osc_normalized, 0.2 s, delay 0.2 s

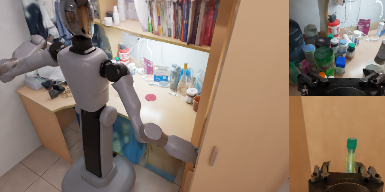R 214 -944 40, 67 -70 -25, -72 -69 0, 55. L 300 463 299, 75 -30 -59, -36 -93 1, 102. Camera -751 -832 1103, 67 40 -62, 51 -86 0

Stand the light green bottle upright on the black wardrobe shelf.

[0.013, -0.017, -0.033, 0.001, 0.009, -0.011, 0.72, 0.000, 0.000, 0.000, 0.000, 0.000, 0.000, -1.00]
